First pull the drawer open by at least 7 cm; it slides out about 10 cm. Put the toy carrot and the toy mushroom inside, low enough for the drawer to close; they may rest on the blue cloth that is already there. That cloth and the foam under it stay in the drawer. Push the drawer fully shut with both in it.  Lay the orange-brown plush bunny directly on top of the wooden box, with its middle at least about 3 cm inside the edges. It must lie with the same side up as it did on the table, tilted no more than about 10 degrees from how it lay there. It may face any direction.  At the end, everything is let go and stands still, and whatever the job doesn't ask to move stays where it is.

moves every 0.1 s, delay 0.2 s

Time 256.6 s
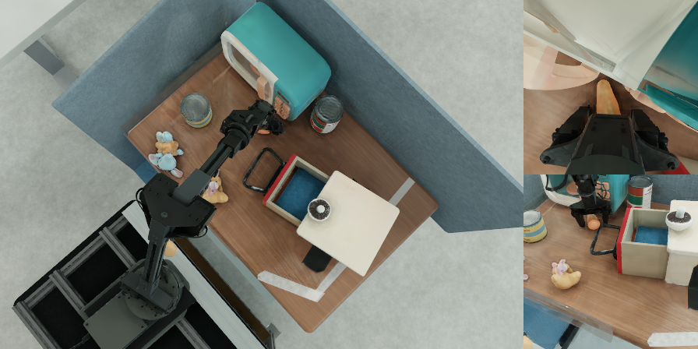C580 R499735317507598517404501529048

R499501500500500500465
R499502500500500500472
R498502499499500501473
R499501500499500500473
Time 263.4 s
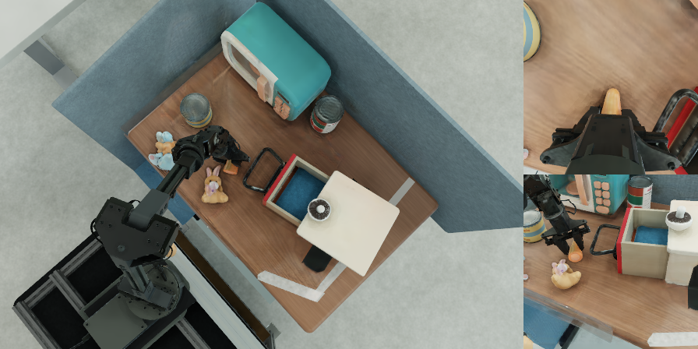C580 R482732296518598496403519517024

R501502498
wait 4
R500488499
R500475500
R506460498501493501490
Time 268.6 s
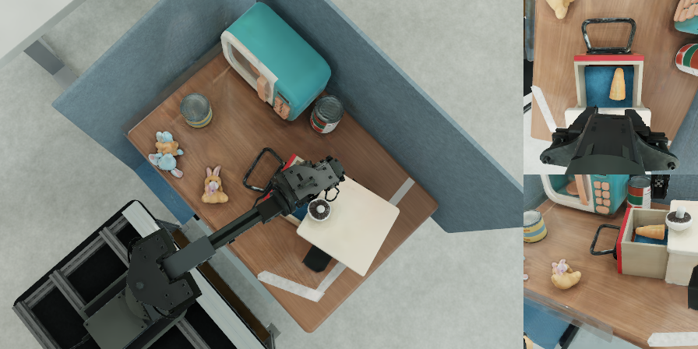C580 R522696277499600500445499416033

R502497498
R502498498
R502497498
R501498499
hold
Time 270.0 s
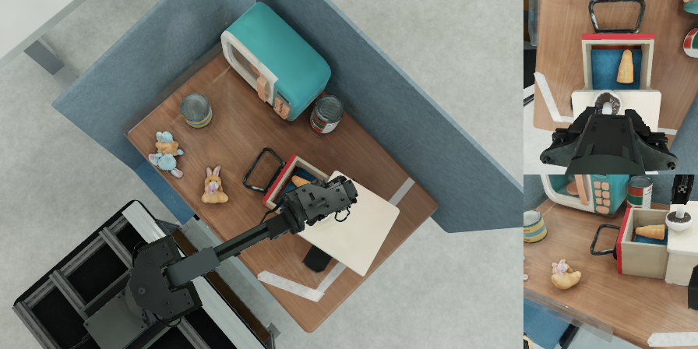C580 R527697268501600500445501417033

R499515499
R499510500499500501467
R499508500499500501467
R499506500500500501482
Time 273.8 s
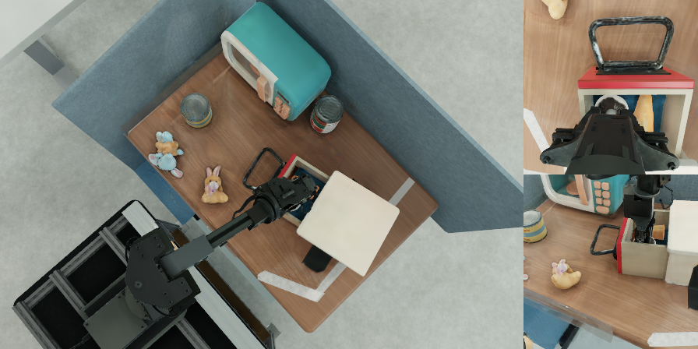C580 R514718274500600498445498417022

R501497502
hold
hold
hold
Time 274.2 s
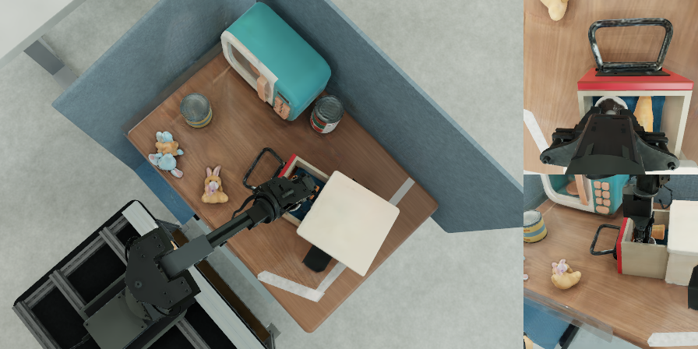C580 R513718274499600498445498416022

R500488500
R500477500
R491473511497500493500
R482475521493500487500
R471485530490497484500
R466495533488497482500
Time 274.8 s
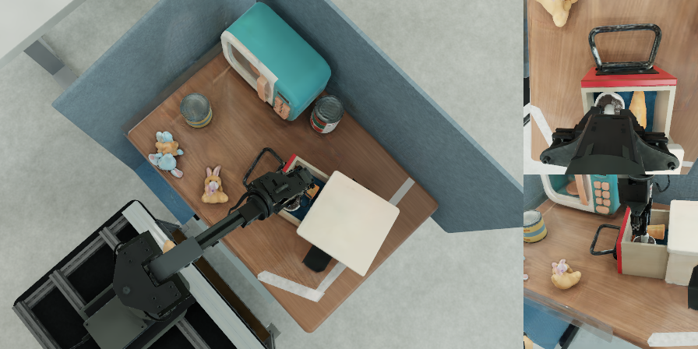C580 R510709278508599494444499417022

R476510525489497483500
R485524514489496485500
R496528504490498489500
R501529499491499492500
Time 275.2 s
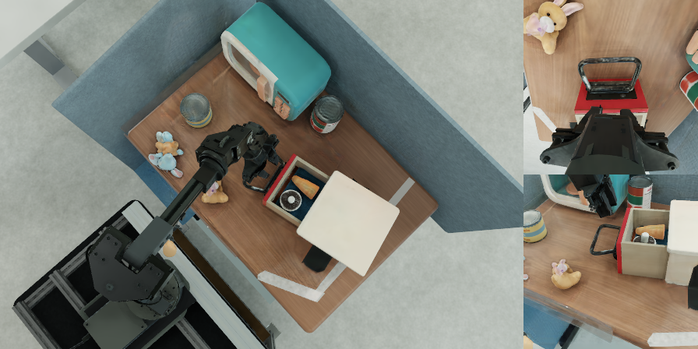C580 R502710289536591479445502417022

R501521499494499494500
R500516498495499497500
R500508499
R500505499
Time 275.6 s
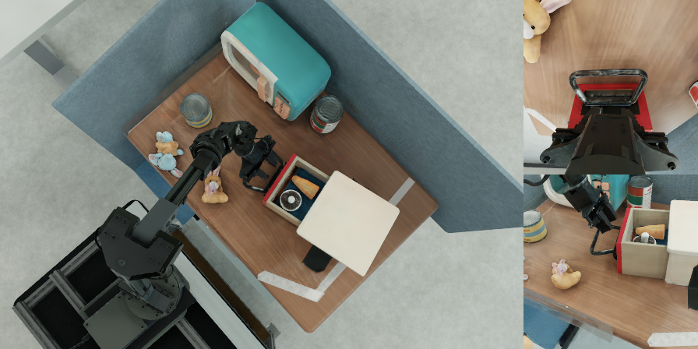C580 R502717289542586473445500417022

R500503498
R500503498
R501503497
R501503498
R500503499
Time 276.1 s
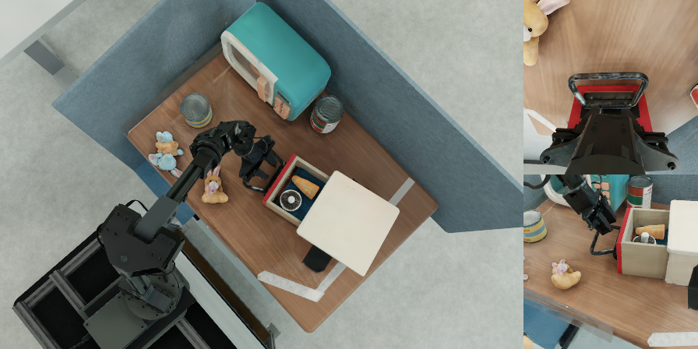C580 R502717289542586472445500416022

R500502499
hold
hold
hold
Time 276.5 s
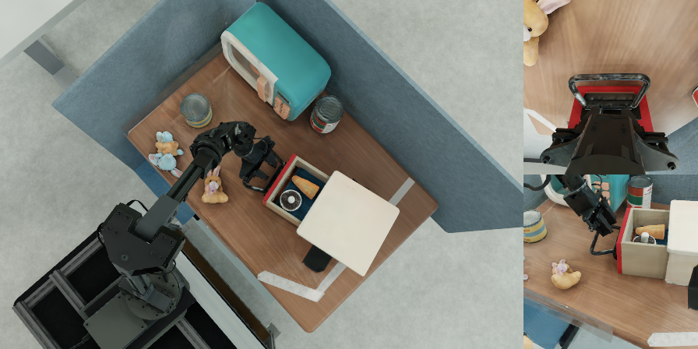C580 R502718289542586472445499416022

hold
R508500494
R516499489
R523500484
R530499479
R534498475
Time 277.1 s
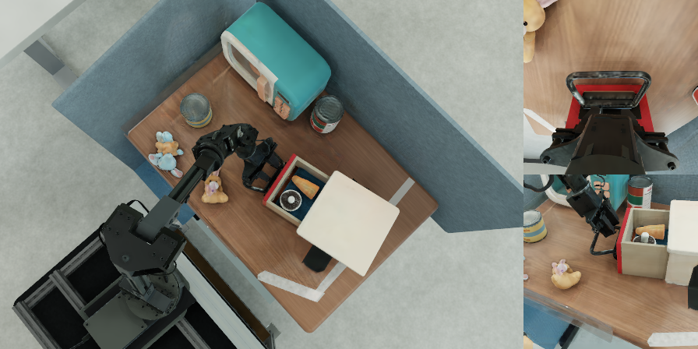C580 R505718288543586473447500415022

R538498471
R537498473
R533498475500503500500
R527499480
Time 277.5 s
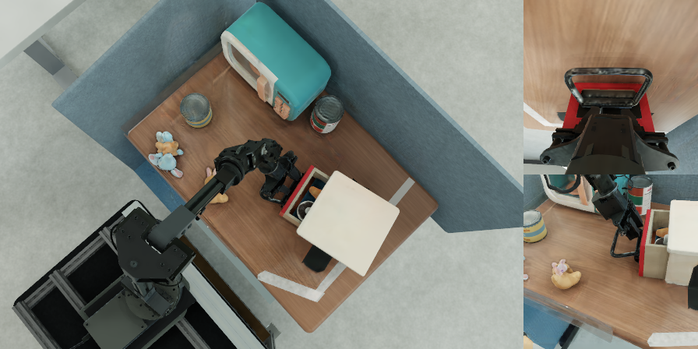C580 R516719279542587473448499415022

R523497484500503499500
R518498487
R516498489
R512497492
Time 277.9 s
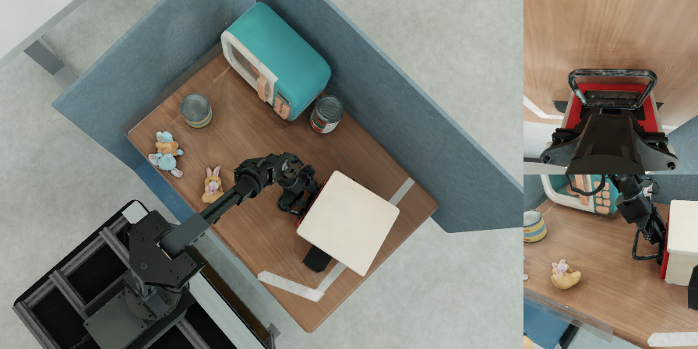C580 R523719275542586472447498415022

R508498493
R507497494
R507498495
R507498494
R507498495
R506498495
R506498496
R505498496
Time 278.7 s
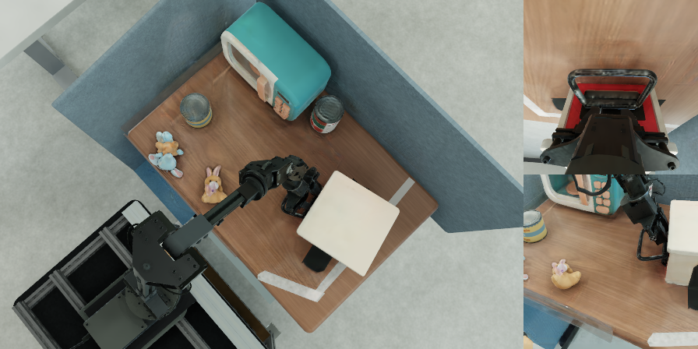C580 R524719274542587472447498415022

R504498496
R503499497
R503499497
R503499497
R503499498
R502499497
R502499498
R503499498
R503499497
R502499498
R503499498
R502499498
R493494503503505501500
R485490508506511503500
R469489515509518506509
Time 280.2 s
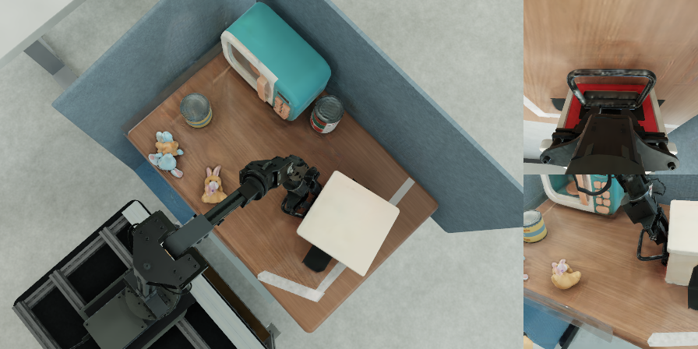C580 R524719274541587473446499416022

R453487523512522508509
R440495528514520508512
R432502528514518509508
R431506524512518510510
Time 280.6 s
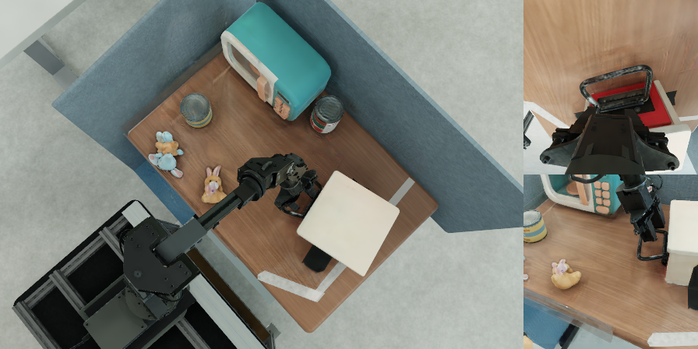C580 R515714277526594477420507441034

R434506521511518509507
R439506518510514509508
R444505517510512508505
R452504513507510506505
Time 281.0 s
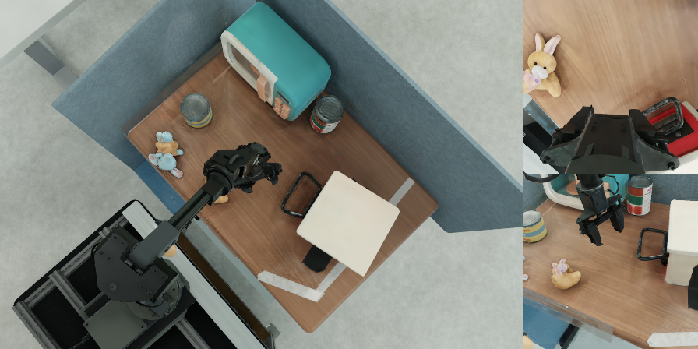C580 R493717283509599488405505470045

R458503510505506505500
R466503508504503504500
R472503506503501504500
R478502503501499503500
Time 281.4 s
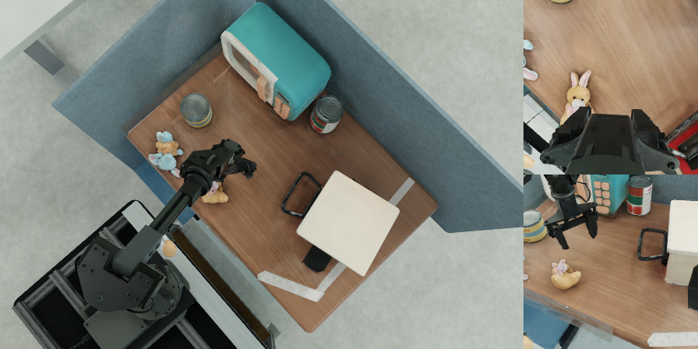C580 R483718287504600497401503486049

R482502502499498502500
R484501502499498502500
R484501502500497502500
R484502501499497502500
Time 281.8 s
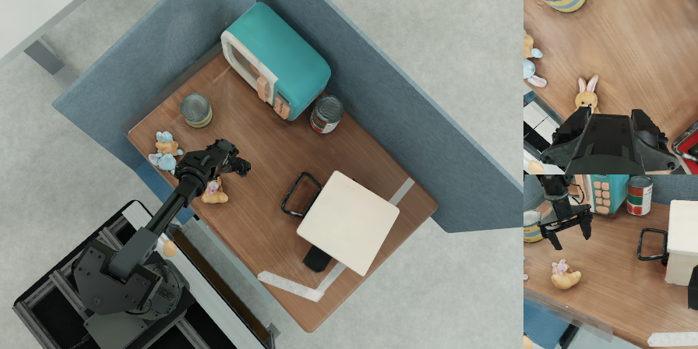C580 R481718287503600498401502488049

R484501502499497502500
R488501501
R493501500
R497501500
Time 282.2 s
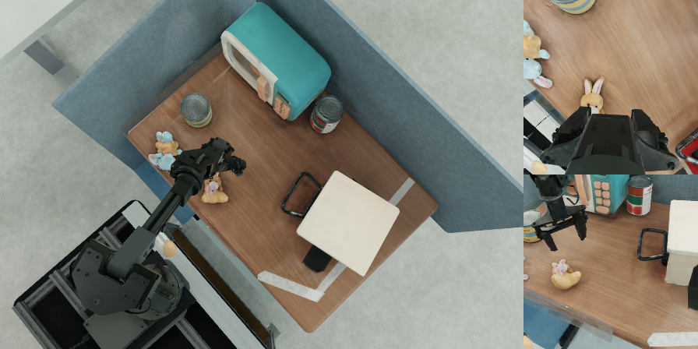C580 R478718288502600498401502486049

R497500500
hold
hold
hold
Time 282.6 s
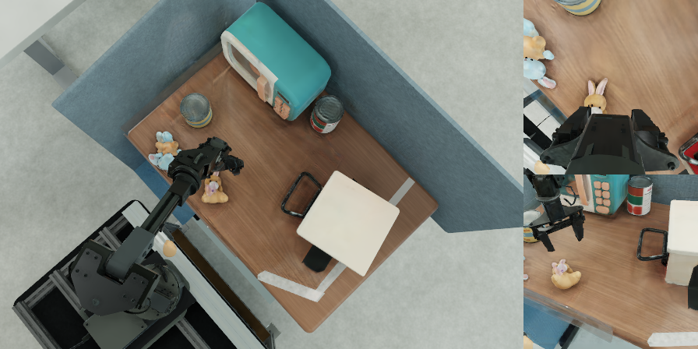C580 R477718288501600498401501485049

hold
R492503492
R485506484
R486515487
R491522493
R496526496
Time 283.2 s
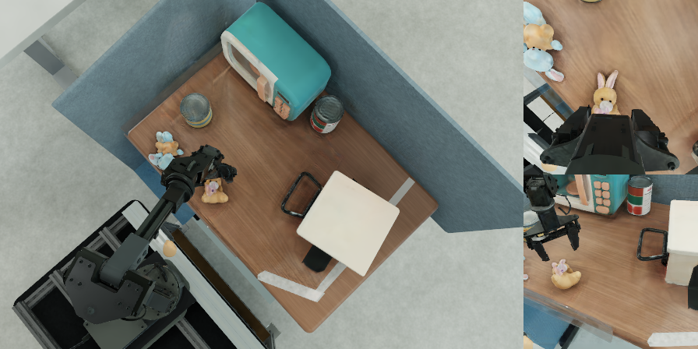C580 R472722283501600499401501486049

R499528498
R500522498
R499516498
R500508499
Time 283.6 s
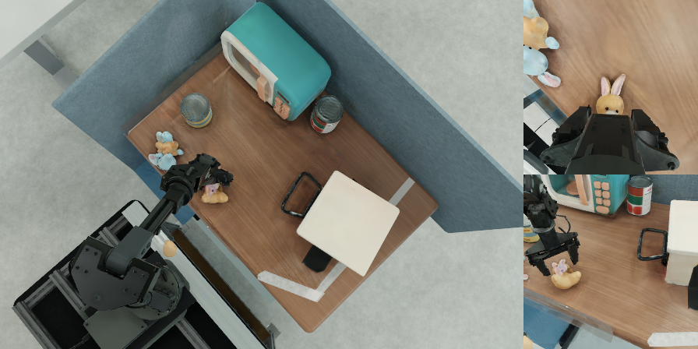C580 R472730283501600499401501485049

R500504499
R500503500500500500460
R501502500500500500460
R500502499499499500462
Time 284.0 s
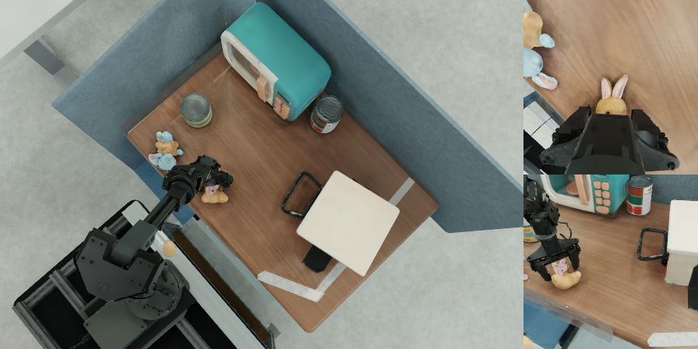C580 R472732283501600499401501486038

R500502499499499500464
R500502500500500500465
R500501500500500500465
hold
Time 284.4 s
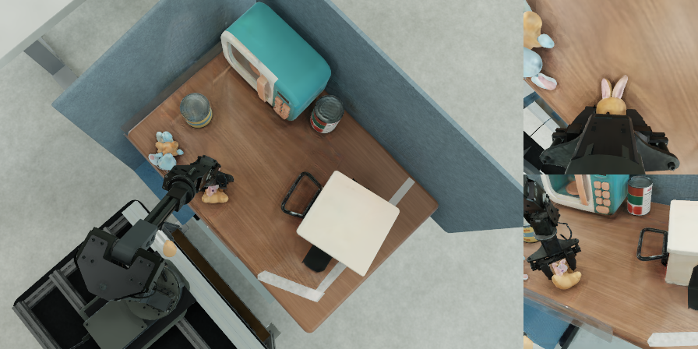C580 R472732283501600499401501486035

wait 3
R500487500
R500475499499500501490
R513461497500500502490
R527452496502500502490
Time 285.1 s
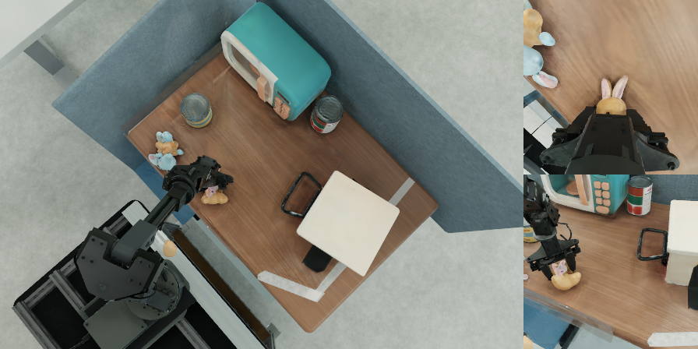C580 R471728280499600494401498484035

R543453493504503501490
R551458489503503501490
R553460486502504501490
R553460485502504501490
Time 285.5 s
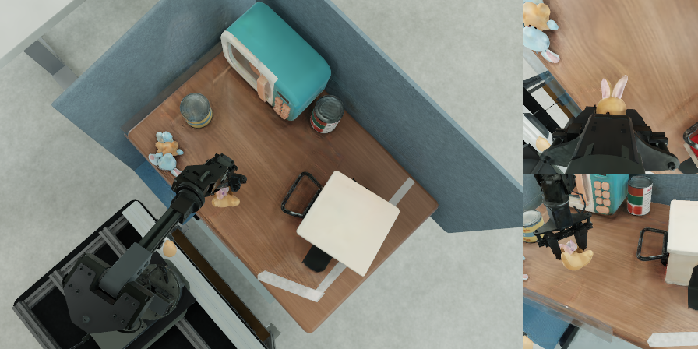C580 R483714278495600494402494482035

R555467483501504502490
R557474482501504502490
R559487480500503503490
R561495479500503502490
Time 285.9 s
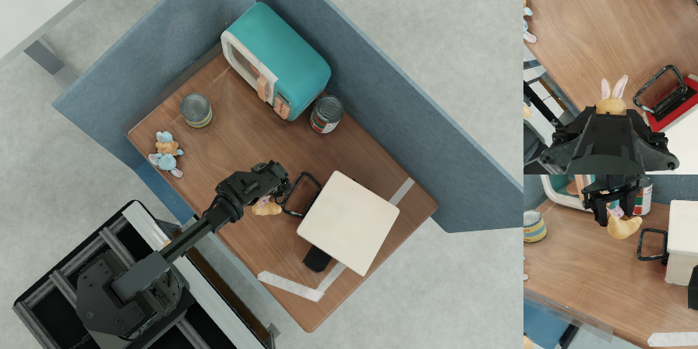C580 R507699272492600496402492483035

R558499479499503503490
R554500480499503503490
R546501482500502502490
R539503484
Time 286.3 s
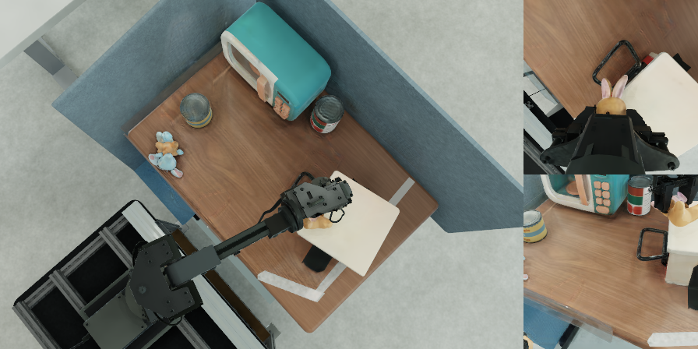C580 R527699266489599495402488485035

R526509488
R516516491500502501490
R508514494
R505510496
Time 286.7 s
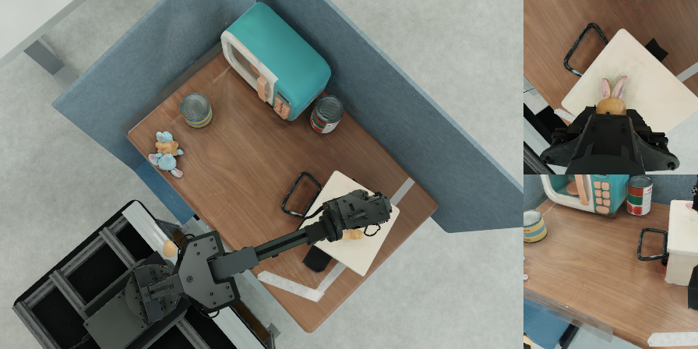C580 R537704262485599495402484486035

R503503497
R503499496
R502498496500500499515
R502498496500500499515
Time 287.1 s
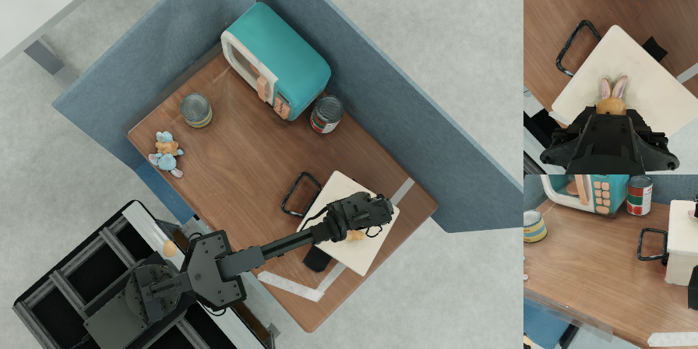C580 R538705262486599495402486486035

R502499497500501499513
R502499497
R502499497
R501499498
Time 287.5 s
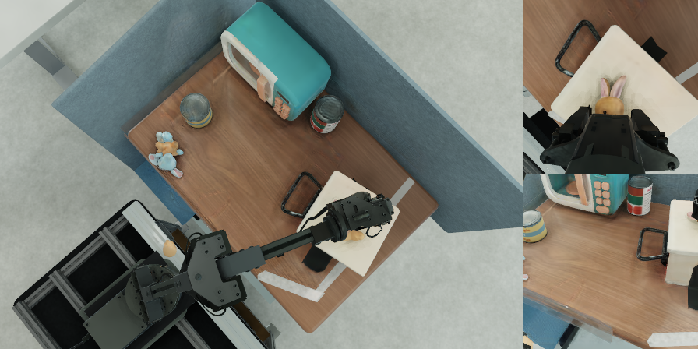C580 R538705262487599496402486486048

R501499498
hold
hold
hold
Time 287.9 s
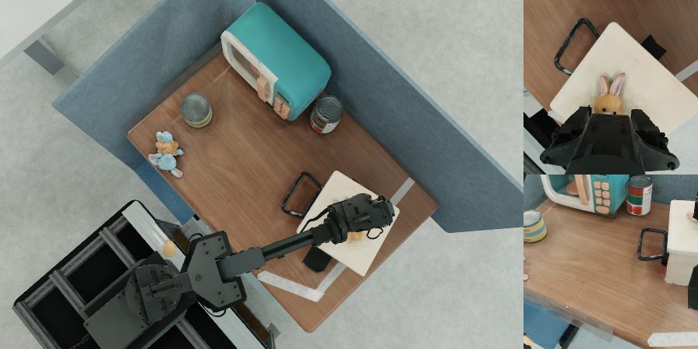C580 R539705261486599496402486487048

hold
R500486500
R500474500
R502463489500503498500
R505455478501507495500
R508468463501512493500
R510482454501514491500
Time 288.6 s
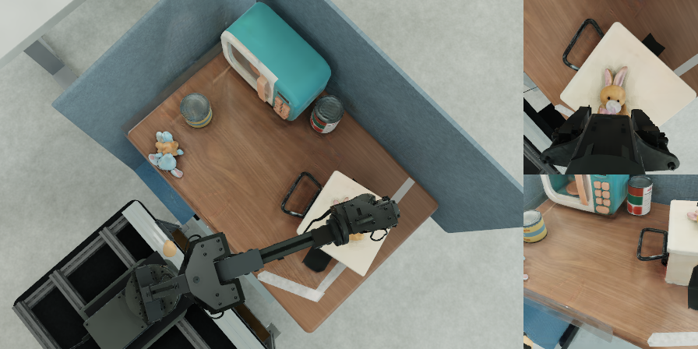C580 R540693256488599497401488491048

R508490459501512492500
R505494465500510495500
R504495478500507496500
R502496486500505497500
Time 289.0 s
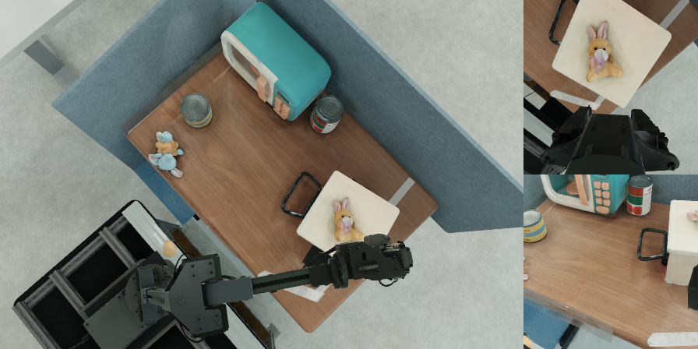C580 R543689241497600500400497507048

R500497493
R500497497
hold
hold
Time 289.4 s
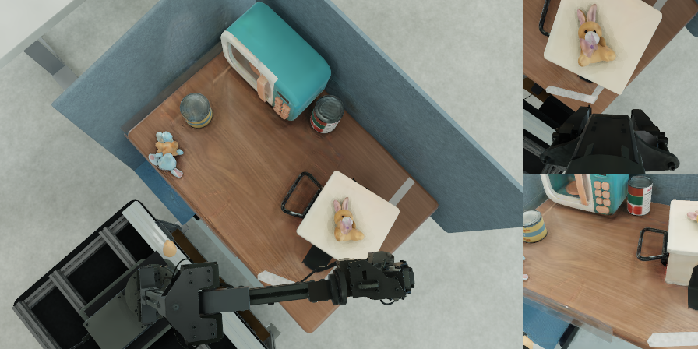C580 R543689239499600500400499510048

hold
hold
hold
hold
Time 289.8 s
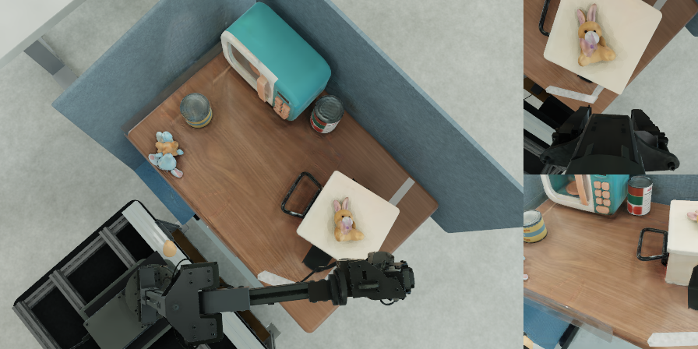C580 R543689238499600500400499510048

hold
hold
hold
hold
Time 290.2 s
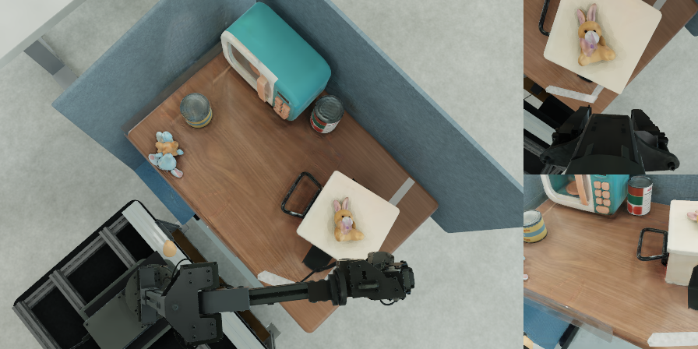C580 R543688238499600500400499510048

hold
hold
hold
hold
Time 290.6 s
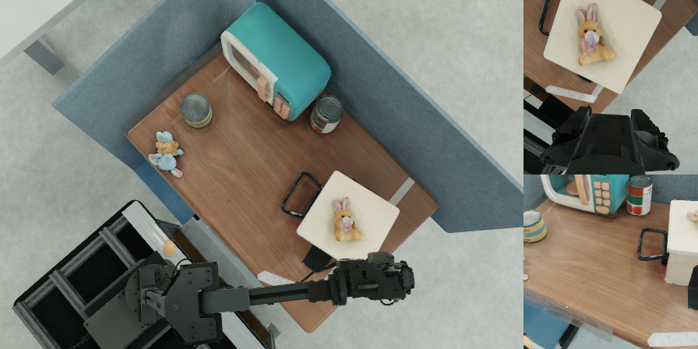C580 R543688238499600500400499510048

done
